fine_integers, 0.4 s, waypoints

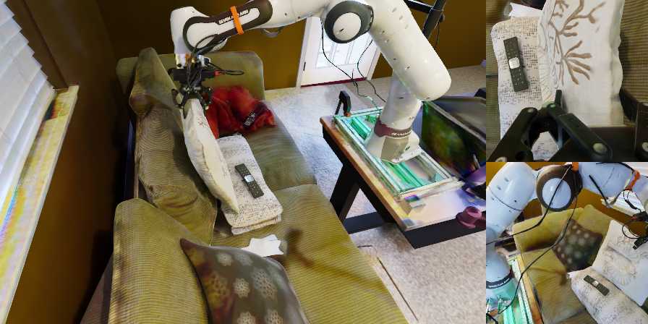R 721 -187 489, 4 31 -95, 100 0 4, 71. Camera 756 655 1065, -18 -69 -70, -97 25 0
72088,-18706,48873,-20608,-20745,-3761,7055

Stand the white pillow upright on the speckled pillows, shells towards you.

72293,-18752,48086,-20466,-20798,-3663,3264
